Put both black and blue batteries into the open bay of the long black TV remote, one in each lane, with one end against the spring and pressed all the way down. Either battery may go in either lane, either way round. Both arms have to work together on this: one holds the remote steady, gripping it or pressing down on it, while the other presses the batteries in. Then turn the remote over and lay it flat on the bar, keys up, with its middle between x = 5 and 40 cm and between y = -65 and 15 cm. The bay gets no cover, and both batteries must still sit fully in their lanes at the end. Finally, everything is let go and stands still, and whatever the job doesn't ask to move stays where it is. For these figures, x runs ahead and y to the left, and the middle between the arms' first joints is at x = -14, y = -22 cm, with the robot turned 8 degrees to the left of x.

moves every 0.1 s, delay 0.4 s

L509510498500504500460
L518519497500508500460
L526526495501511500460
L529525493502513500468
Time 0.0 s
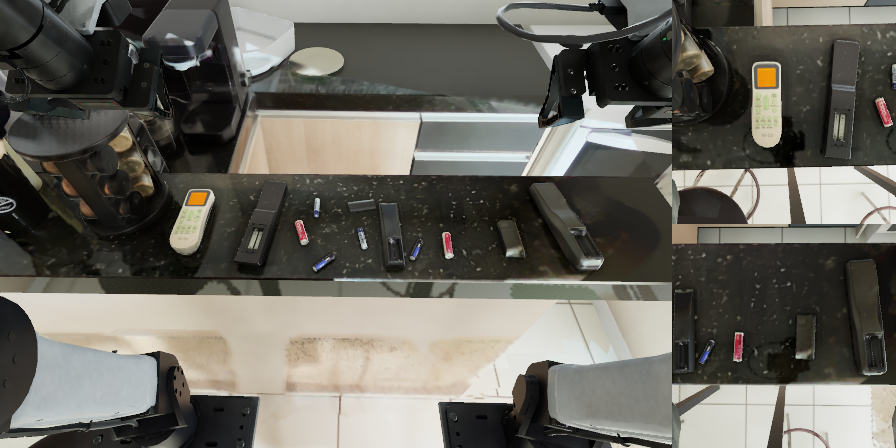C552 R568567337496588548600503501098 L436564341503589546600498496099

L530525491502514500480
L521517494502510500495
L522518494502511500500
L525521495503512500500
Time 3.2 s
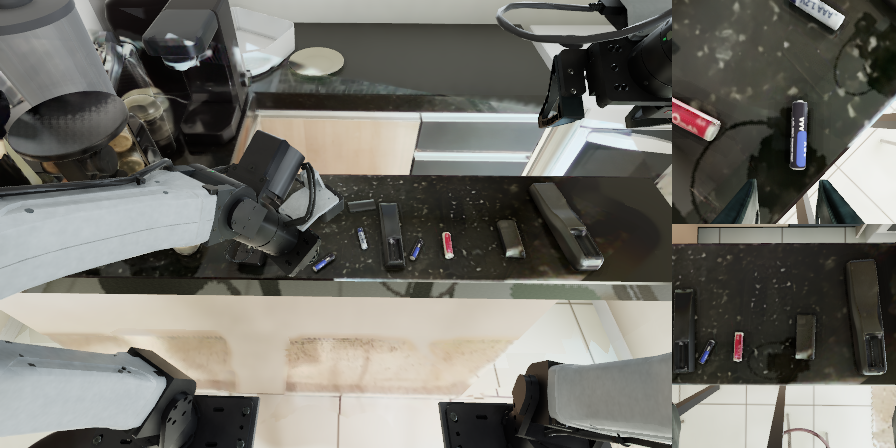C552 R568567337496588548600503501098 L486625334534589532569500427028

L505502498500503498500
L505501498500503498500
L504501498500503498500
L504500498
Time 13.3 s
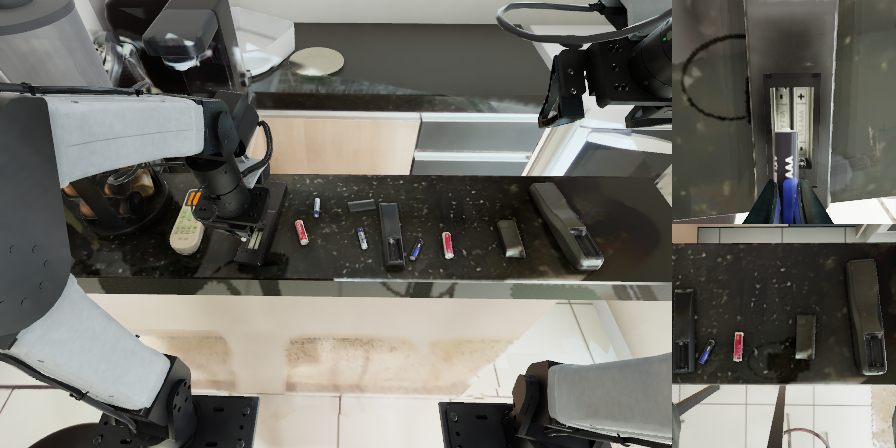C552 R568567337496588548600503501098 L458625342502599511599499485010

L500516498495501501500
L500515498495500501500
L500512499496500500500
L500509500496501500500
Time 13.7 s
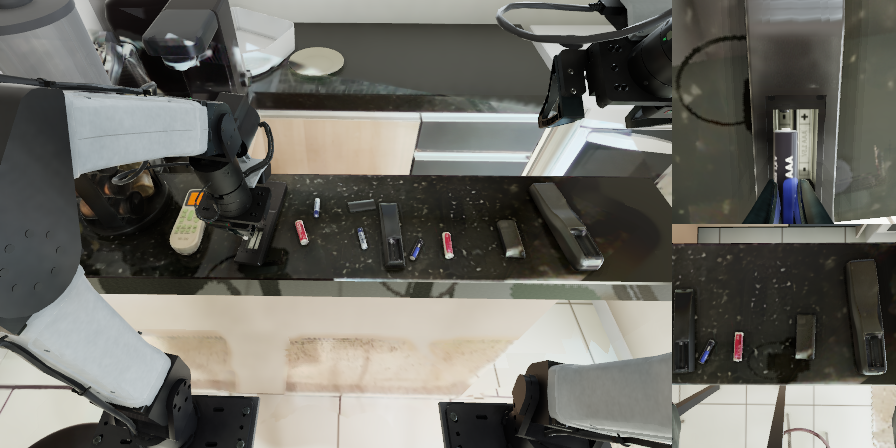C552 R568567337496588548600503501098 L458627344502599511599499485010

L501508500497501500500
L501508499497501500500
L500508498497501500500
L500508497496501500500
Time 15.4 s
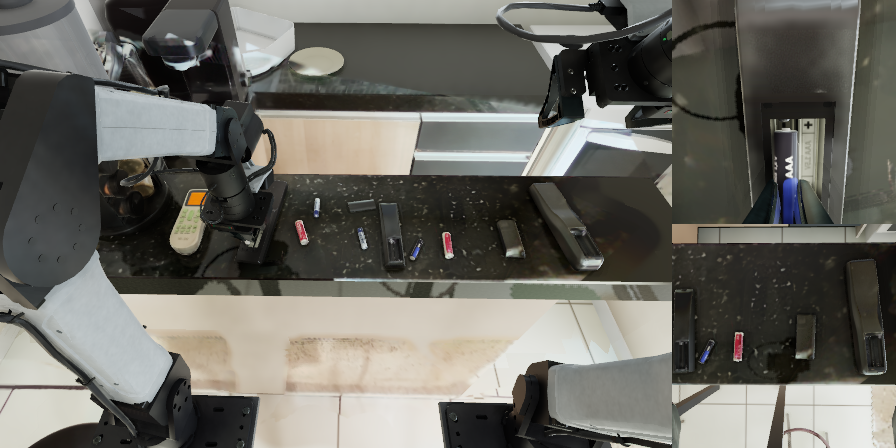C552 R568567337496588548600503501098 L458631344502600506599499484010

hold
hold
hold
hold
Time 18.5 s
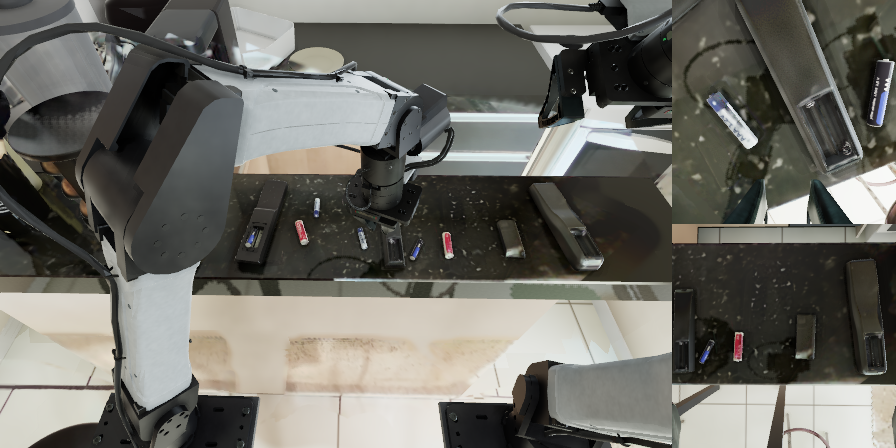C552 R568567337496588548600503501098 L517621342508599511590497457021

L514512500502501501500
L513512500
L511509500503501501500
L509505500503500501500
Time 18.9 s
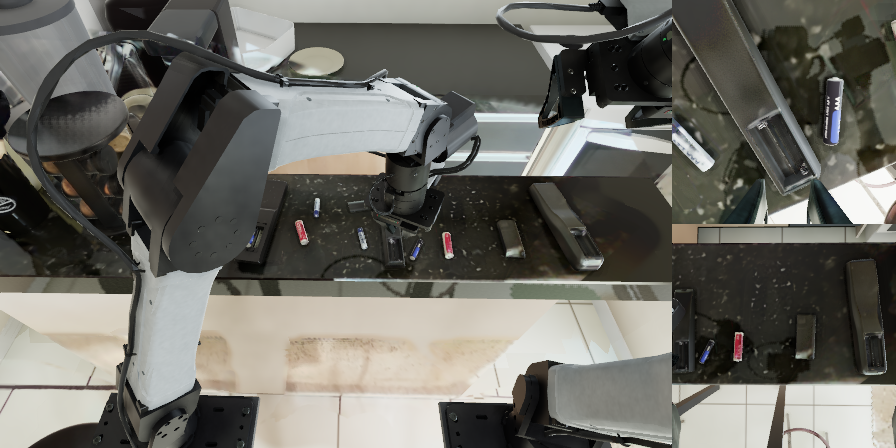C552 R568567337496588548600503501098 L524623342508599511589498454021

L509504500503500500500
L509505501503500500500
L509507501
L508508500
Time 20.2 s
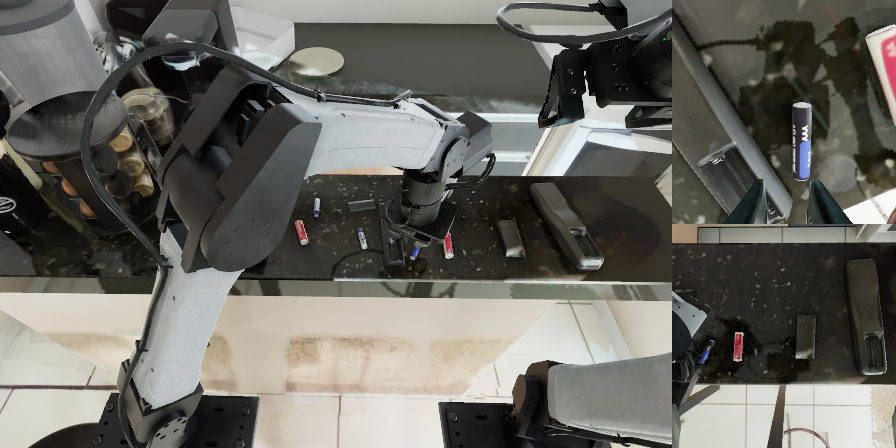C552 R568567337496588548600503501098 L530628342508599511588498452021

hold
L499502499
L499502499
L499502499
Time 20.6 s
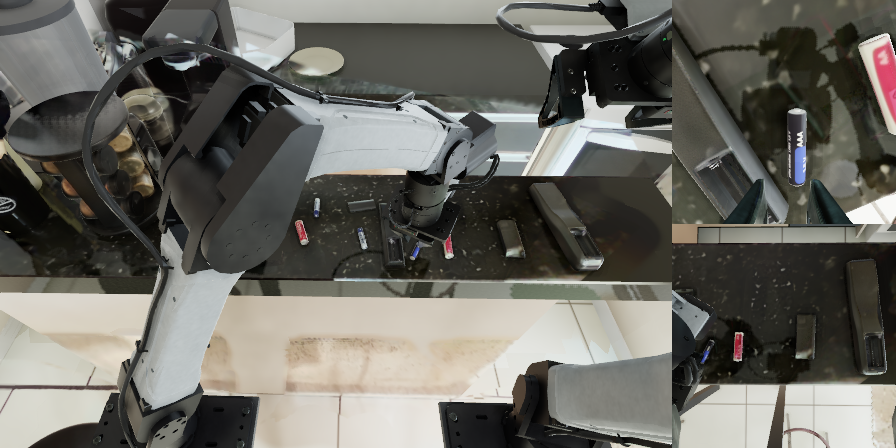C552 R568567337496588548600503501098 L531628342508599514588499452021

L499502499
L499501499
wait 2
L503503502
L506506505
L511509509
L514507512
L512502511501501498500
L508502508
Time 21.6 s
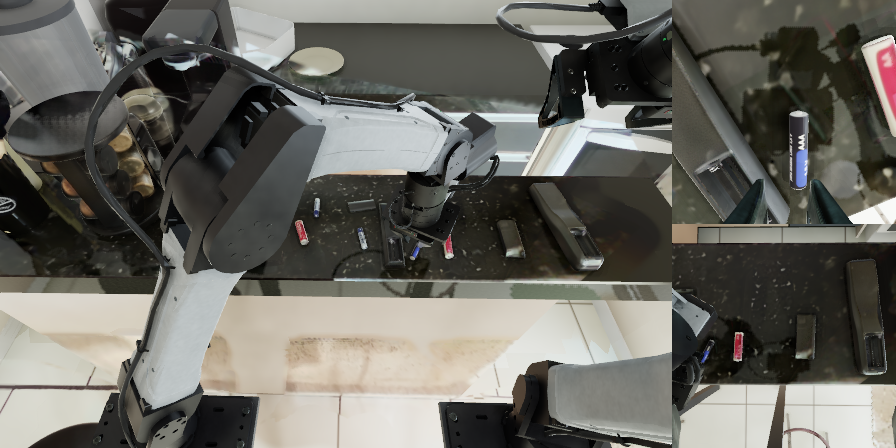C552 R568567337496588548600503501098 L531630342507599513588500452021

L507502507
L505502505
L503504504
L502505503
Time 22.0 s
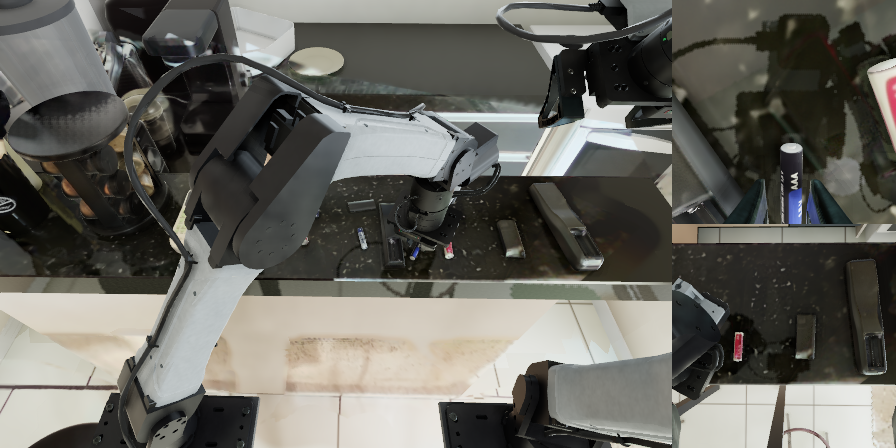C552 R568567337496588548600503501098 L533634344506599512588501452021

L500507502
L499508501
L497509500
L496508499
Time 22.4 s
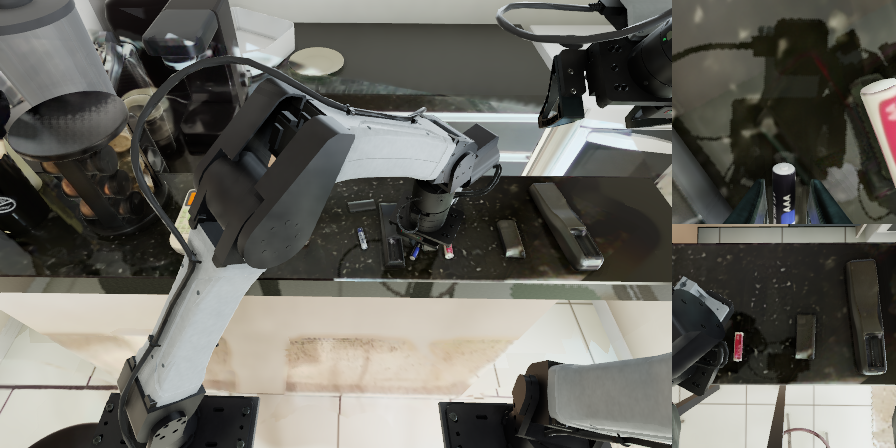C552 R568567337496588548600503501098 L535635345508599514588500452021

L496506499
L496504499
L496504499
L496504499
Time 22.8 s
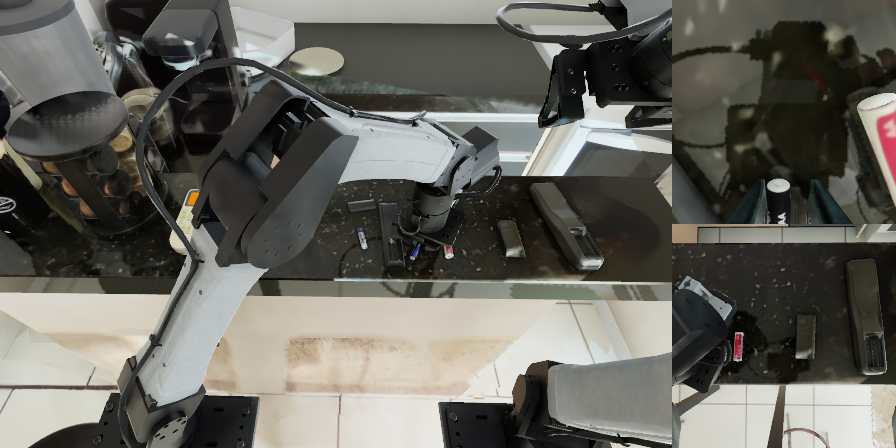C552 R568567337496588548600503501098 L535637346509599514588499452021

L496504499
L496504499
L497504498
L497504498
L497504498
L497504497
L498504497
L498504497
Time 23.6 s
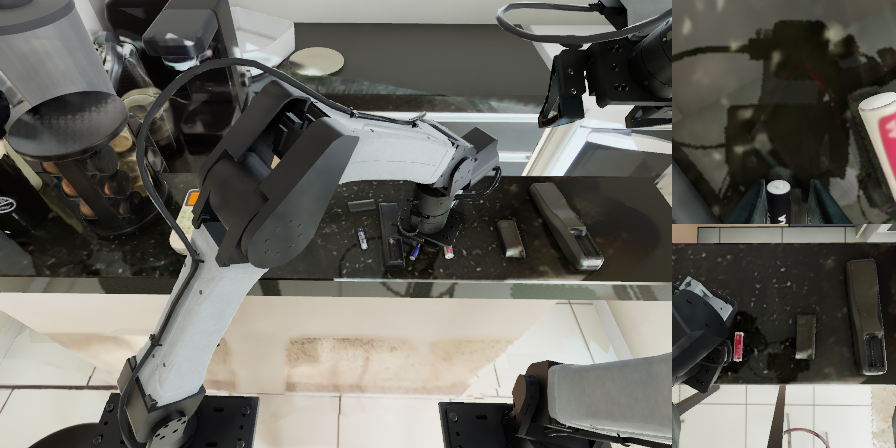C552 R568567337496588548600503501098 L535637346509599514588499452020

R500500500500500500495 L497504498499500501495
R500500500500500500495 L497504498499500501495
R500500500500500500492 L497504498499500502492
R500500500500500500492 L497504497499500502493
R500500500500500500492 L497504498499500501495
R500500500500500500492 L497504498499500501495
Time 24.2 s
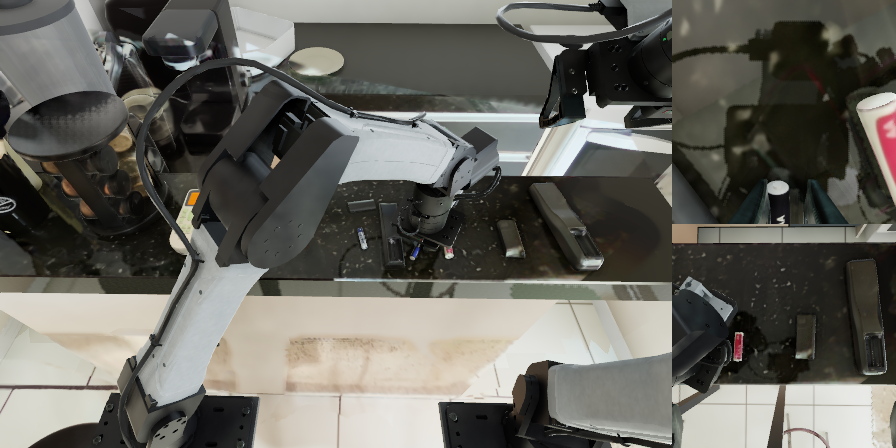C552 R568567337496588548600503501095 L536637346509599514587499452017

R500500500500500500492 L497504498499500501495
R500500500500500500492 L497504498499500501495
R500500500500500500492 L497504497499500501506
R500500500500500500492 L498504497
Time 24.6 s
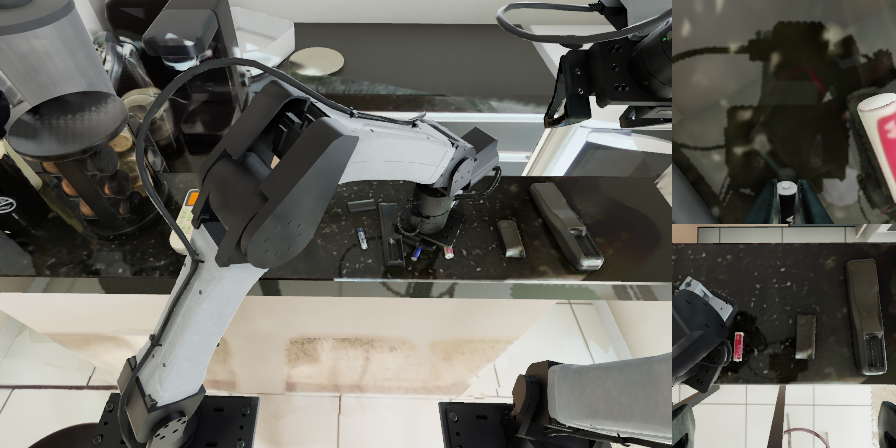C552 R568567337496588548600503501083 L535637346509599515587499452010

R500500500500500500492 L498504497
R500500500500500500492 L497504498
R500500500500500500492 L497504498
R500500500500500500492 L497504498
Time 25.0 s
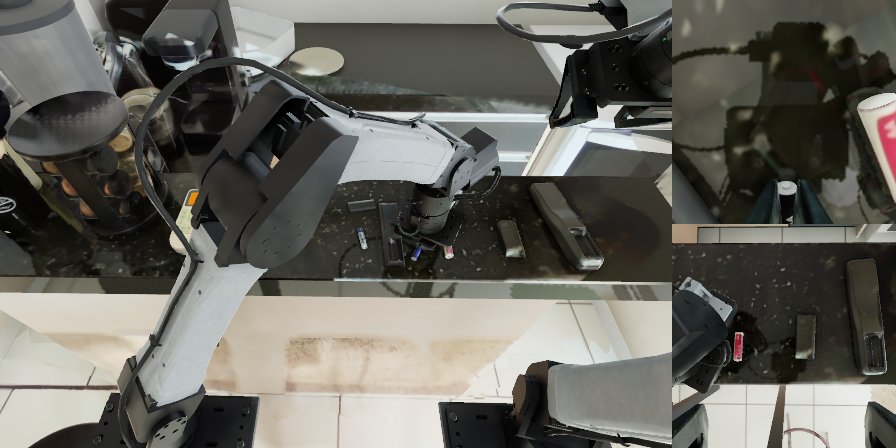C552 R568567337496588548600503501071 L535637346509598515587499452010

R500500500500500500492 L498504497
R500500500500500500492 L498504497
R500500500500500500492 L497504498
R500500500500500500492 L497504498
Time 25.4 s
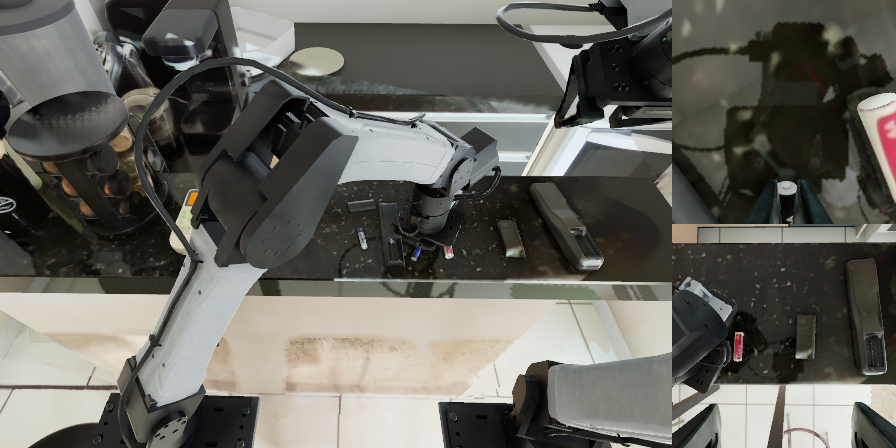C552 R568567337496588548600503501059 L535637346509598515587499452010

R500500500500500500492 L498504498
R500500500500500500492 L498504497
R500500500500500500492 L498504498
R500500500500500500492 L497504498
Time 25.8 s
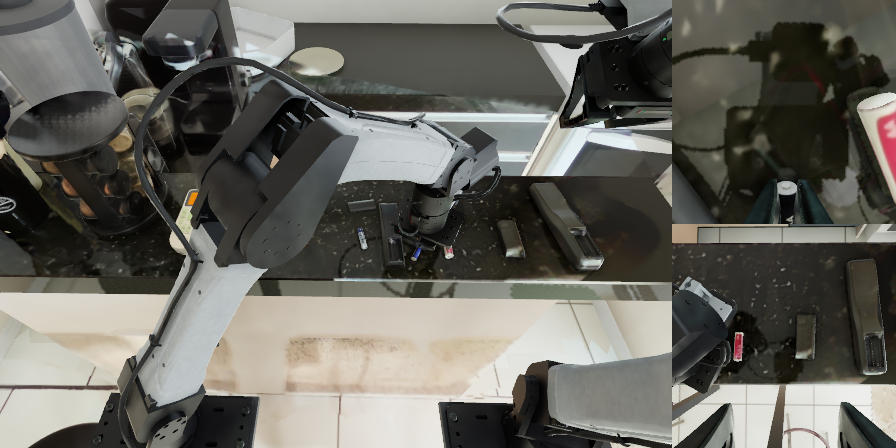C552 R568567337496588548600503501047 L535637346509598515587499452010

R500500500500500500492 L497504498
R500500500500500500492 L498504498
R500500500500500500492 L498504497
R500500500500500500492 L498504497
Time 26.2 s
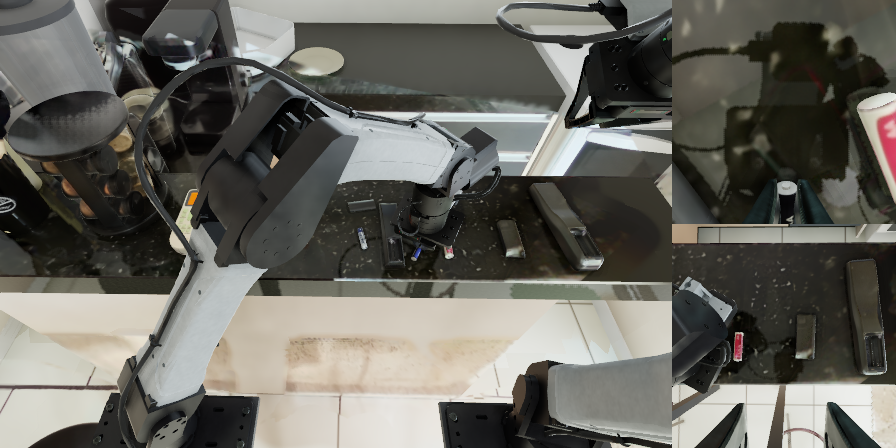C552 R568567337496588548600503501035 L535637346509598515587499452010

R500500500500500500492 L498504498
R500500500500500500492 L497504498
R500500500500500500492 L497504498
R500500500500500500493 L498504498
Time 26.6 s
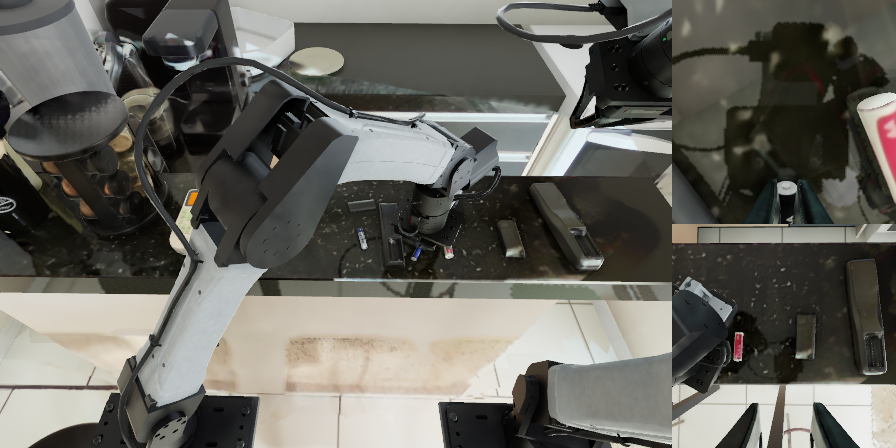C552 R568567337496588548600503501023 L535637346509598515587499452010

R500500500500500500495 L498504497
R500500500500500500495 L498504497
R500500500500500500495 L497504498
L497504498
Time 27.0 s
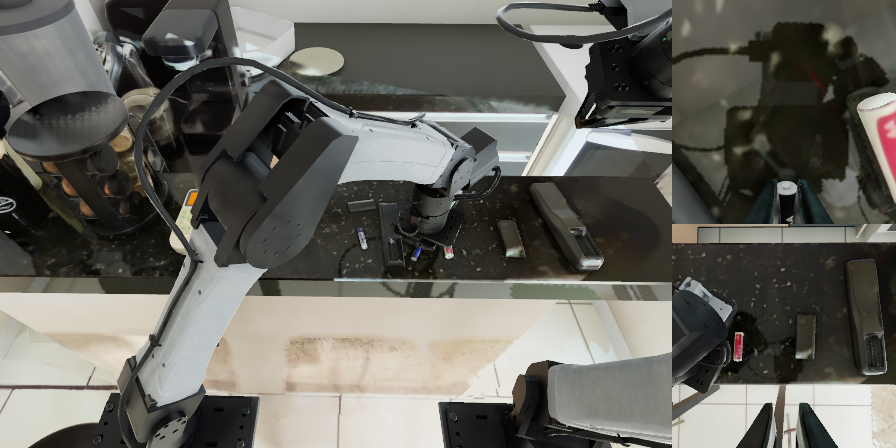C552 R568567337496588548600503501011 L535637346509598515587499452010

L498504498
L498504497
L498504498
L498504498
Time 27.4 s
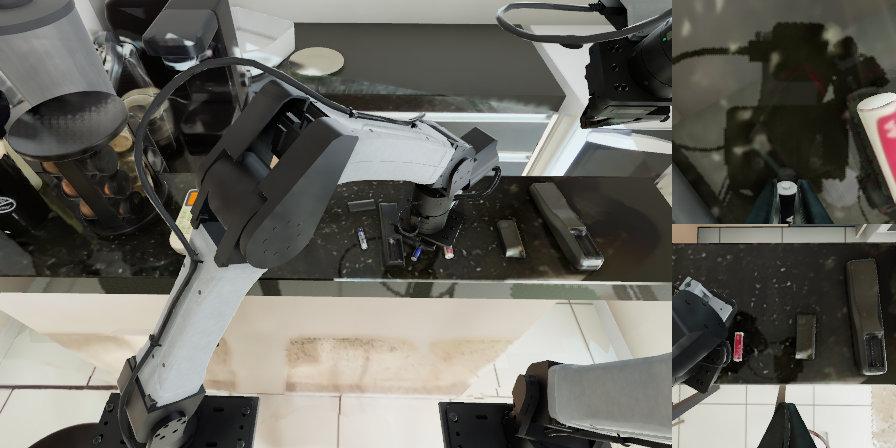C552 R568567337496588548600503501000 L535637346509598515587499452010

L497504498
L498504498
L498504498
L498501497
L498498498
L497489498
L497480499
L496466500
L498451504502499497500
L505449509505499494500
R491504504498500502500 L507437515509498490500
R482509508496501505500 L502427517510498489500
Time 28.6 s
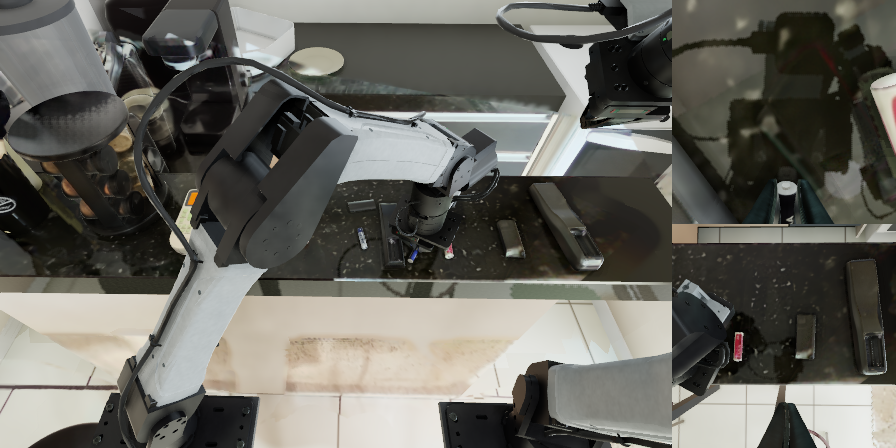C552 R568567337496588548600503501000 L533637344505599512587501452010

R481510509496501505500 L501430517510497489500
R476513511495503507500 L492438519512496489500
R470515513494504508500 L482448518513495490500
R464519516492504510500 L471456515513494491500
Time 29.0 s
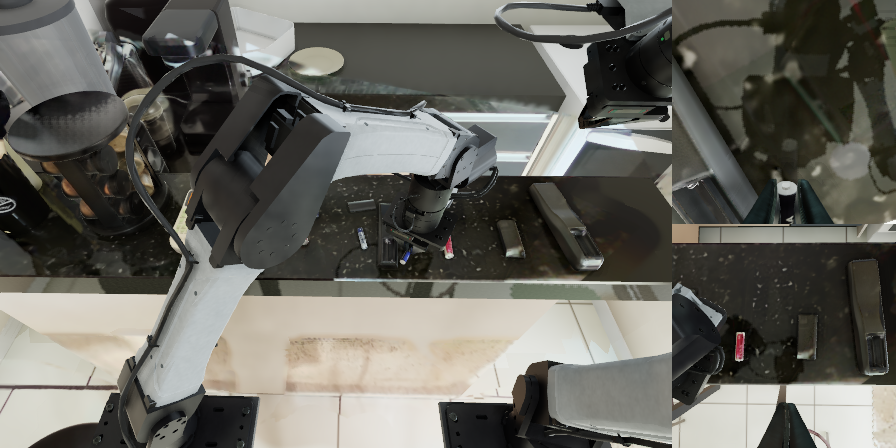C552 R567568337495588547600504502000 L529632341500600508587504452010

R476515513494505507500 L479463514511495493500
R475515513494505508500 L476468513511495494500
R470514514494505509500 L471473513511494493500
R462518517493504511500 L461474513512493493500
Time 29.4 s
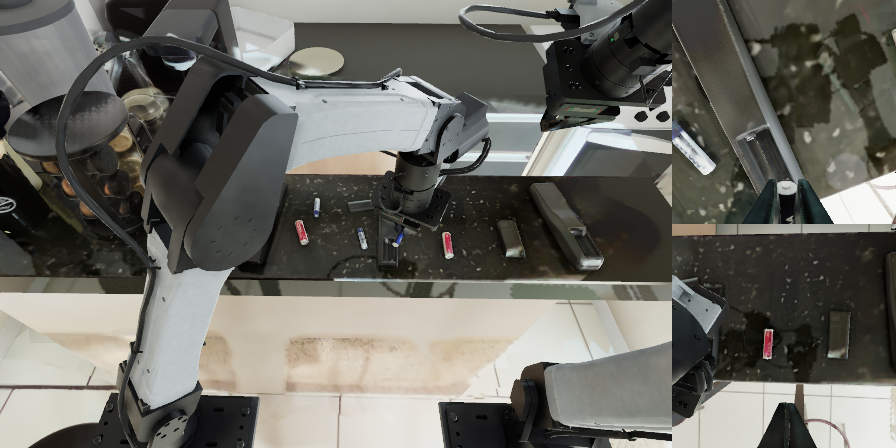C552 R558571340489590542599511502000 L524621343504599513589502455010

R472513513495504509500 L474471513511495494500
R471512512495504509500 L475472513512495494500
R467512514495504510500 L472475513512495494500
R460516517493503511500 L461476513513493494500
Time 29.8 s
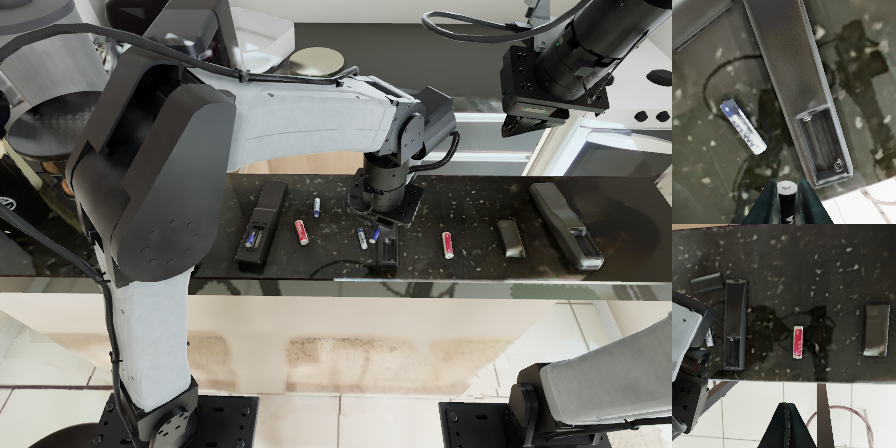C552 R549576344484592535598518498000 L513620344506598519592502460010

R470511513494503509500 L473474513512495494500
R470509514495503510500 L474474512512495495500
R466506517497504510500 L471476512512495495500
R459509519495503512500 L462477513512493495500
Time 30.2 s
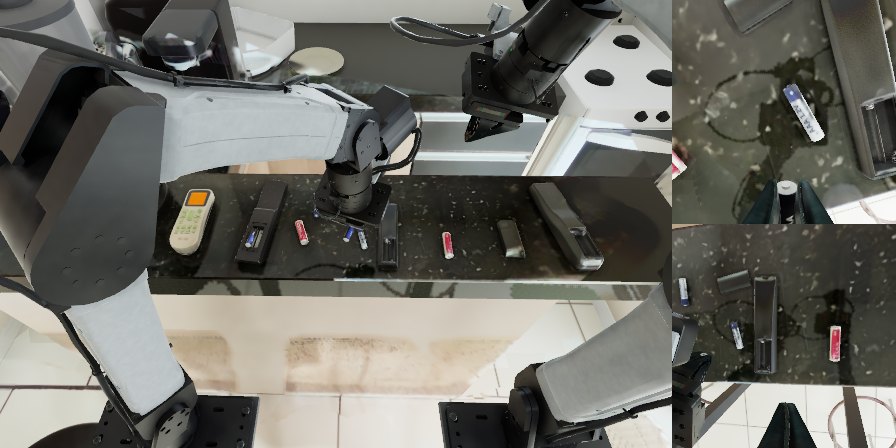C552 R539581348478593529597525494000 L502619344507596526594502466010

R469507513496503509500 L473476513511495495500
R469507514496503510500 L474476513512496495500
R465507516496503511500 L470478512512496495500
R458511519494502512500 L462478512513494495500
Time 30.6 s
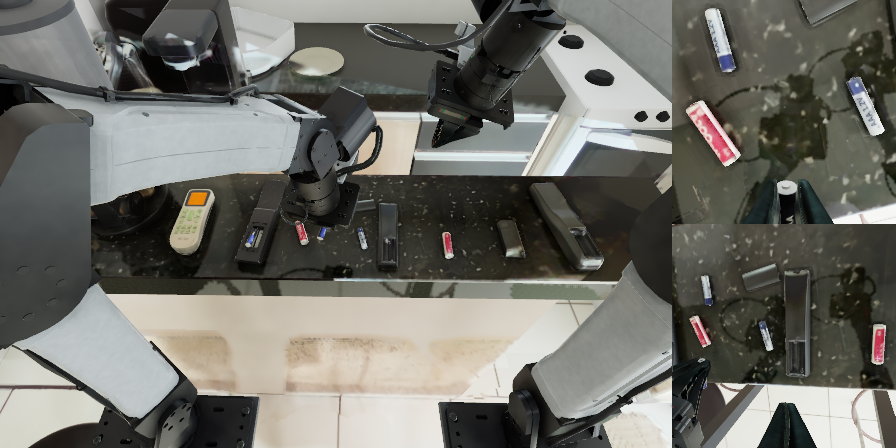C552 R529586352471593522594532490000 L491619345507594532596502472010

R468508513495502509500 L475477511511496496500
R467507513495502510500 L480482509510498496500
R464506515495503511500 L480487510510498496500
R457510518494502512500 L473491509510497495500
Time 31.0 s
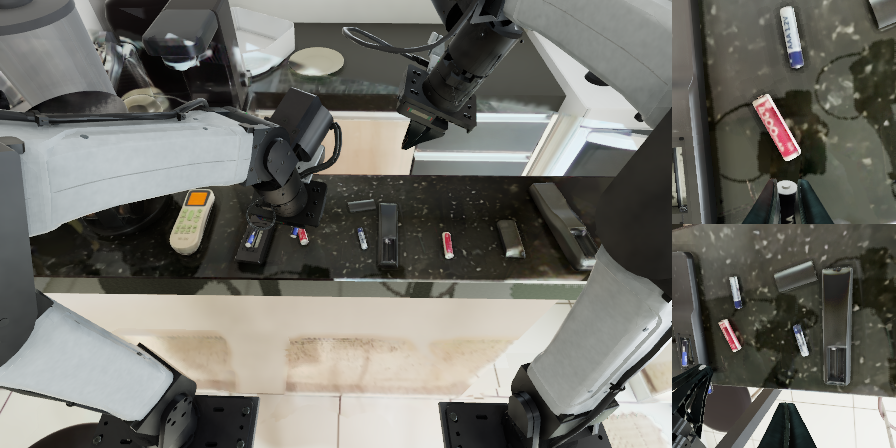C552 R520590356464592518591539485000 L479618346507592539598502479010

R467509512494502509500 L483487509508499496500
R467508512494502510500 L490490508507501496500
R464506515495502511500 L495493509507502496500
R458510518494502512500 L492498508507501497500
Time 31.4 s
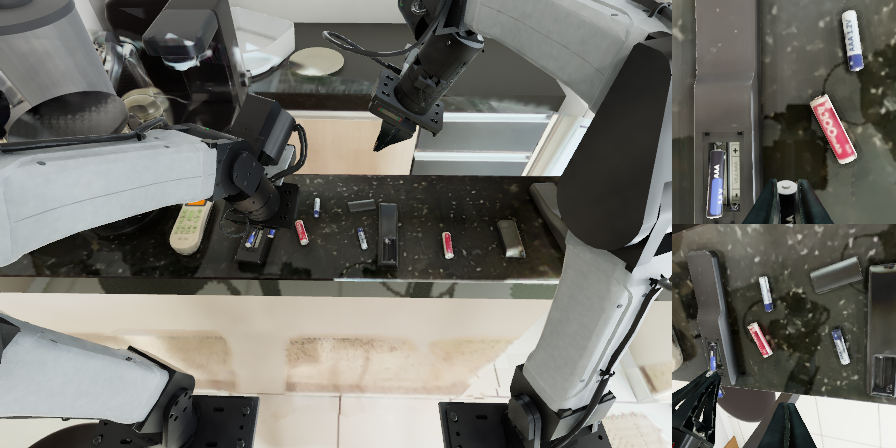C552 R510594360457589513587545481000 L470619347505589544599502485010

R467509511494501509500 L496493508506501497500
R467509511494502510500 L498490509506501497500
R464508514495502511500 L500489510506501497500
R457511517494502512500 L499491509506501497500
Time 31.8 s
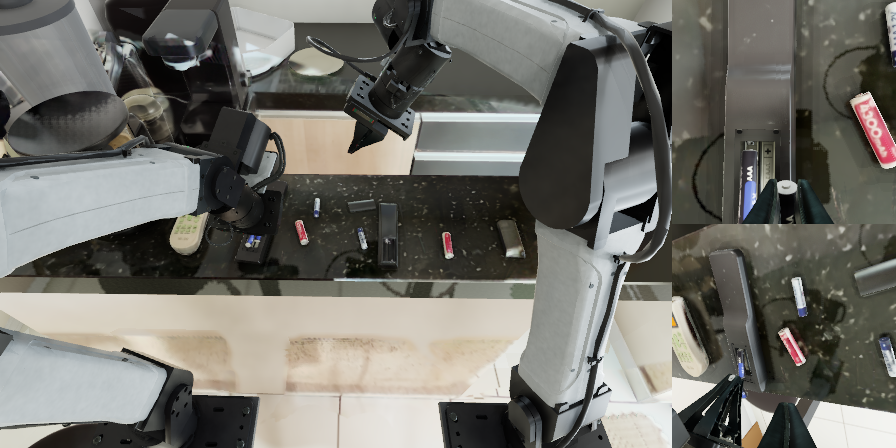C552 R500598365450586508583550476000 L464623347505589546599501486010

R467510510494501509500 L500490509505501497500
R467511509494501508500 L501487509505500498500
R465510513495501508500 L503485510505500498500
R459514516496501508500 L503485510505500498500
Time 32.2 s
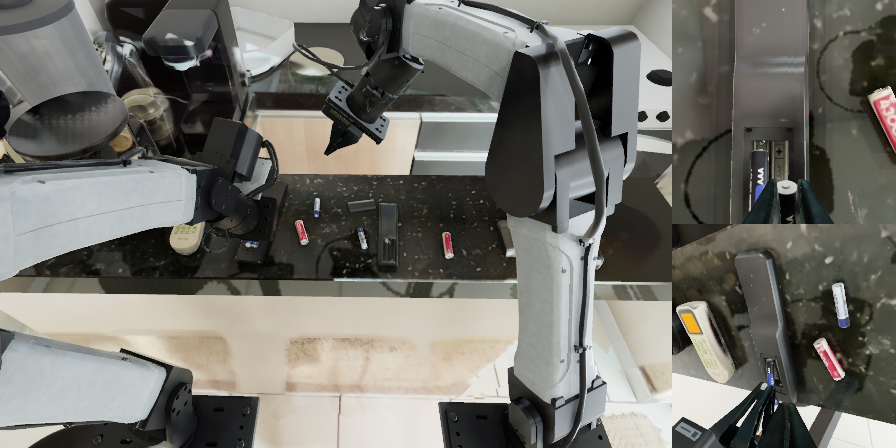C552 R490602369443582504578555471000 L462626347506588547599501486010

R469514509496500506500 L503485510505500498500
R472515507496500505500 L503485510505500498500
R473512510498501504500 L503485510505500498500
R472513512499501504500 L503485510505500498500
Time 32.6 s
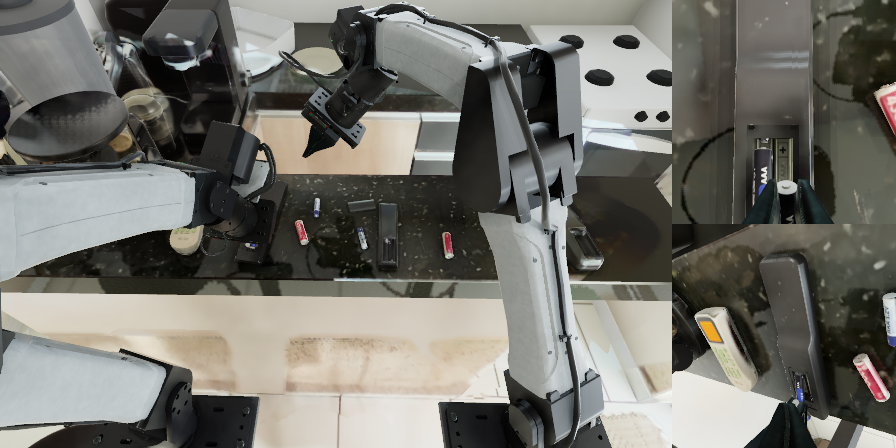C552 R480607373438578501574559467000 L462627346506588547599501486010

R473514508498500503500 L503486509505500498500
R477512506498500503500 L502489507504500498500
R484507504 L501493504
R486505503 L500497502
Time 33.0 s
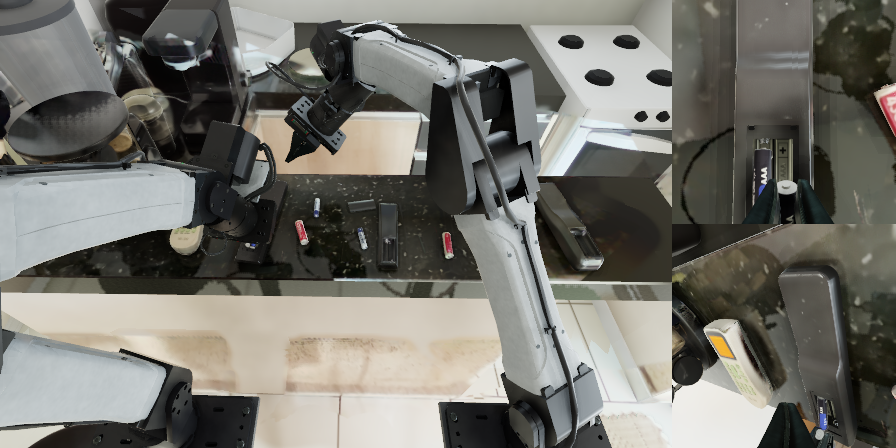C552 R473612376436577499572560464000 L462626347506588547599501486010

R486504504
R486505504
R486507503
R486507503
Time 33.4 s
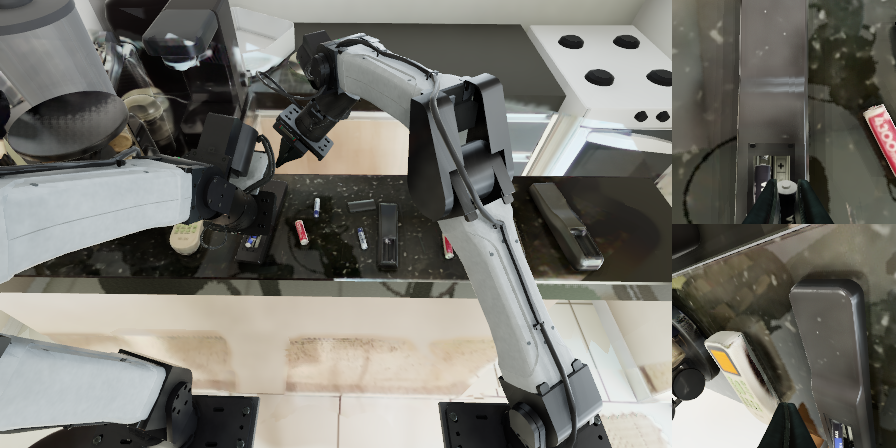C552 R468617378435576498571559463000 L463623349508586550599500486010

R487507503
R488506502
R491504500
R493502499
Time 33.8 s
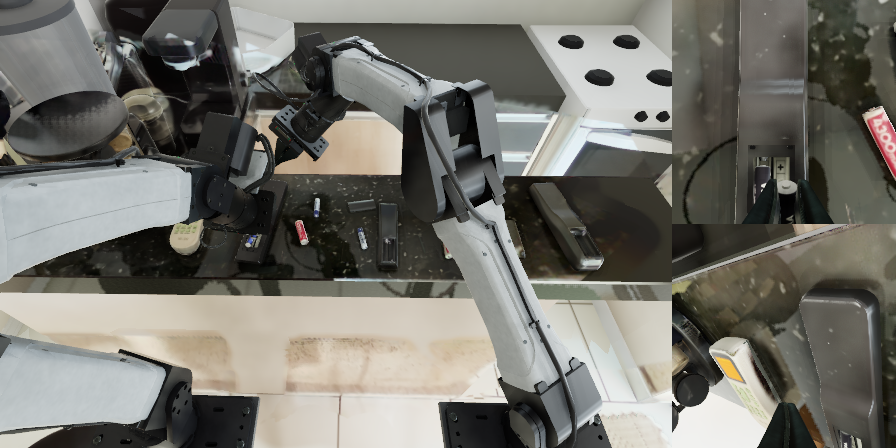C552 R465618379435576498571560463000 L463623349508586551599499486010

R493502499
R494502499
R494502499
R495502498
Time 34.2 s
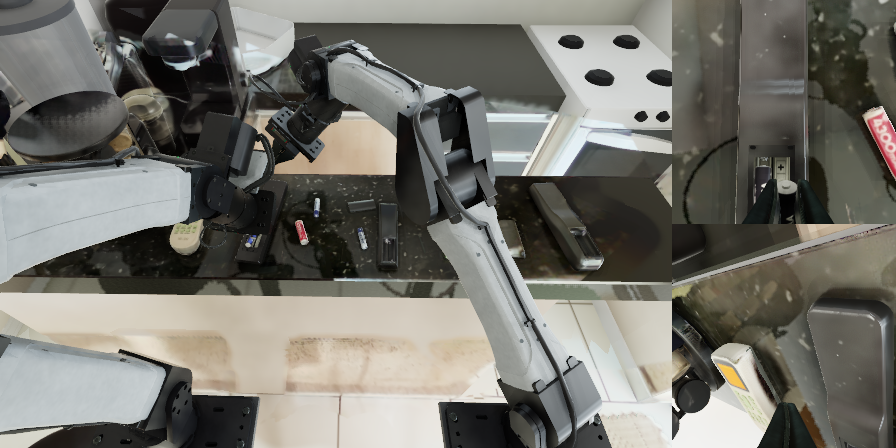C552 R463619380434575498570561463000 L463623349508586551599499486010

R496501498
R498500499
hold
hold
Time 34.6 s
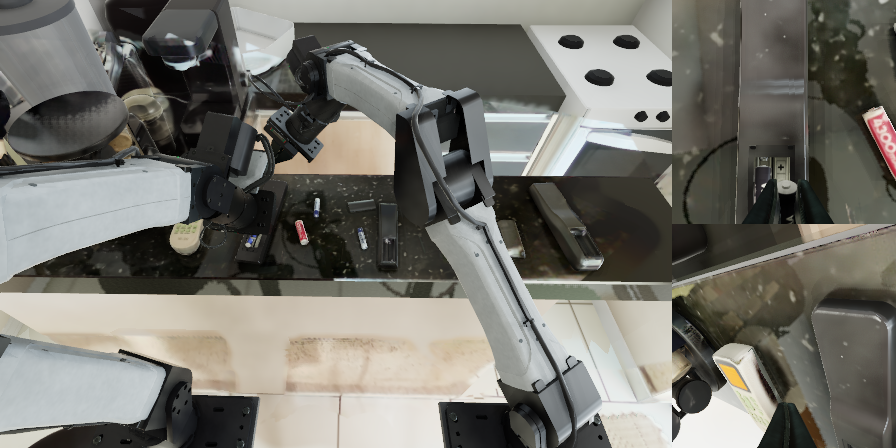C552 R463619380434575498570561463000 L463623349508586551599499486010

hold
hold
L500504503
L499507507
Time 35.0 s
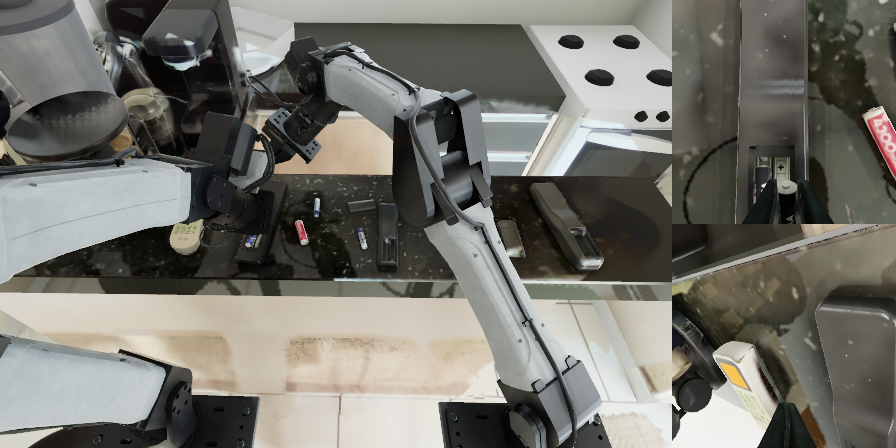C552 R462620380434575498570561463000 L463623349508586551599499486010

L498514510
L497520509497500501500
L498520506497500501500
L499518501497501501500
L499518497497501501500
L499520493496500501500
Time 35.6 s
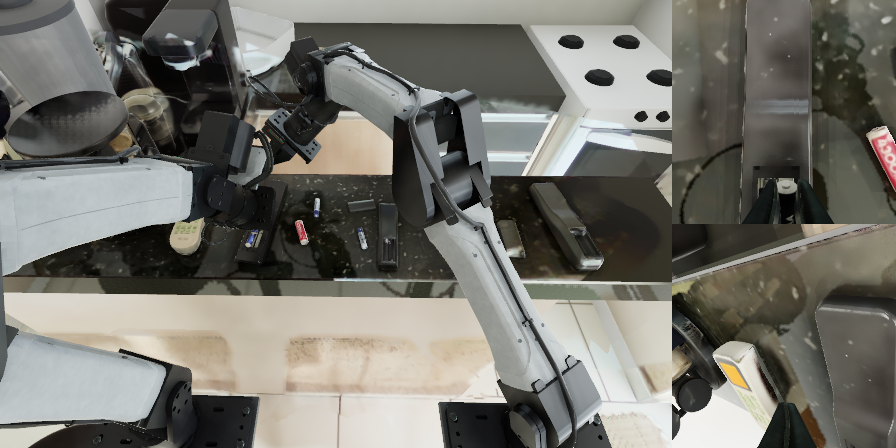C552 R462620380434575498570561463000 L462624352508584553599499486010

L498521488495500501500
L496522482493500502500
L497520482493500502500
L497517484495500501500
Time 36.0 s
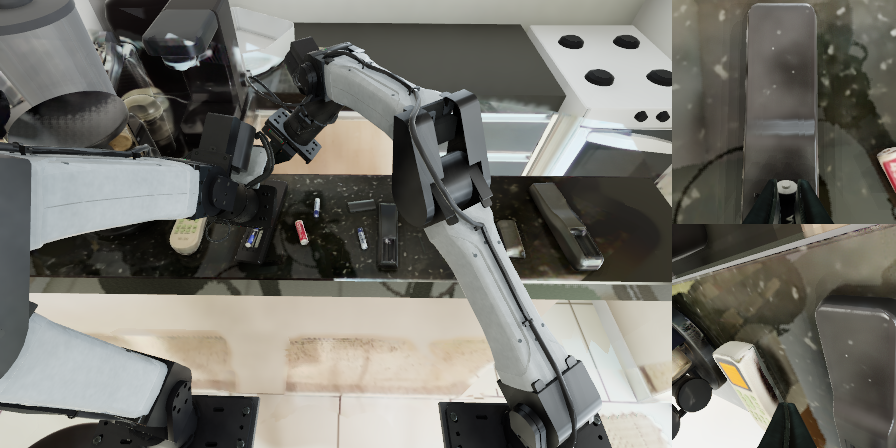C552 R462620380434575498570561463000 L462625356509583555599499486010

L497515484495500501500
L498514485496500501500
L499510489497500501500
L499511489496500501500
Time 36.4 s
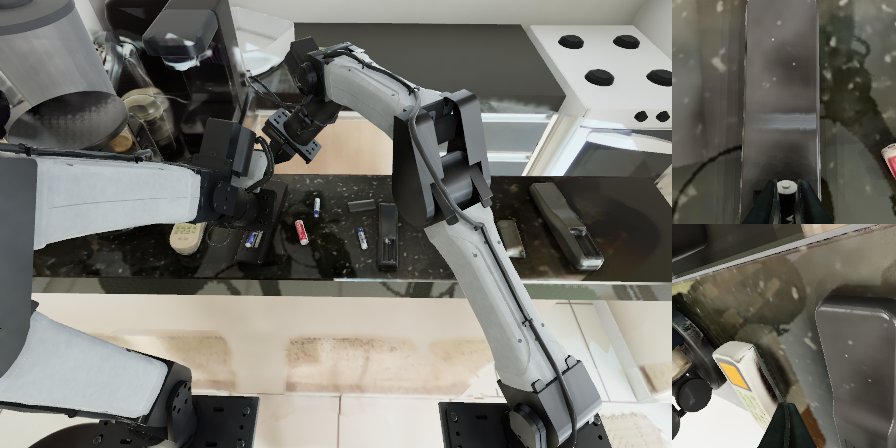C552 R462620380434575498570561463000 L462627354508584554599499486010

L499510490496500501500
L499510490496500501500
L499510491497500501500
L499507493
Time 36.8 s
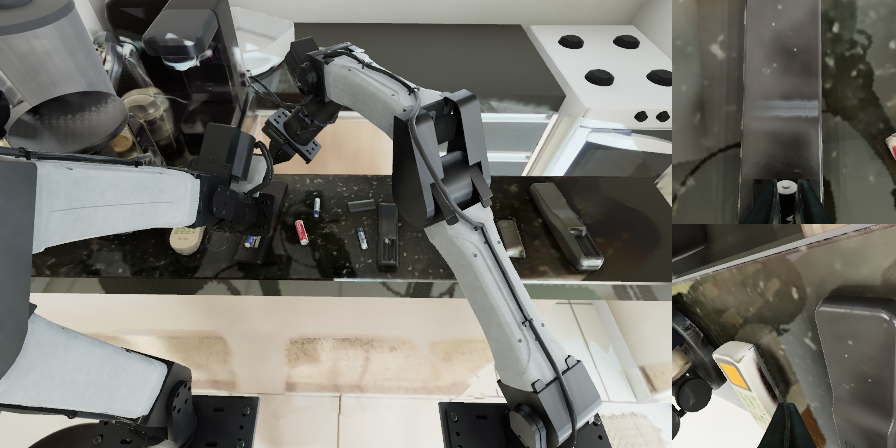C552 R462620380434575498570561463000 L462628353508584553599499486010

L499504496
hold
hold
hold
hold
